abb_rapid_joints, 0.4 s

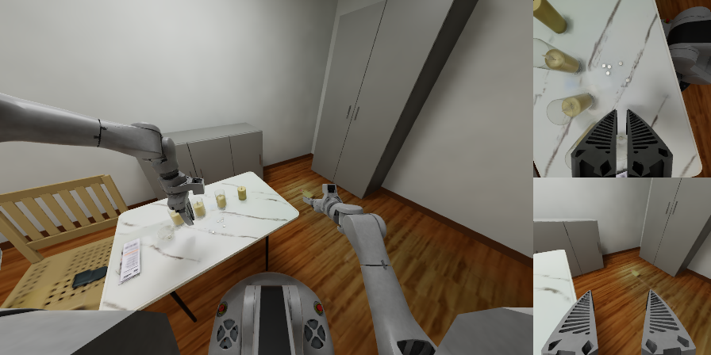R joints -76 -1 0 -123 0 -58 0, 487 -243 72, 86 -2 -51, -1 -100 2, 119. L joints -53 61 144 -108 -40 44 -48, 326 351 86, 2 -1 -100, -97 -26 -2, 20. Base. Camera -117 24 601, 84 0 -55, 0 -100 0
T_ROB_R: MoveAbsJ [-76.2,-0.9,0.5,-123.4,-0.5,-58.0,0.0], vmax, fine, tool0;
T_ROB_R: g_MoveTo 119.0;
T_ROB_L: MoveAbsJ [-53.2,61.4,144.4,-107.6,-39.6,43.7,-48.3], vmax, fine, tool0;
T_ROB_L: g_MoveTo 20.4;
Set_base [0.0,0.0,0.0];

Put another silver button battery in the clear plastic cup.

T_ROB_R: g_MoveTo 118.9;
T_ROB_L: MoveAbsJ [-37.9,52.2,131.2,-106.2,-47.9,51.6,-38.6], vmax, fine, tool0;
T_ROB_L: g_MoveTo 22.1;
